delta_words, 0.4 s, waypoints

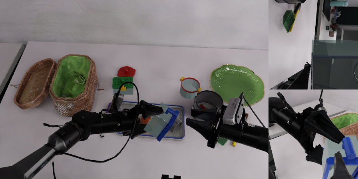R 163 611 384, -87 18 45, 48 15 86, 32. L 58 686 426, 91 31 27, 31 -95 4, 92. Camera 957, 0 78 62, 100 0 0

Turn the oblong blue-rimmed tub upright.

R right 0 tipaway 0 close 1 L right 3 up 10 near 4 tipaway 1 cw 1 tipright 1 close 42
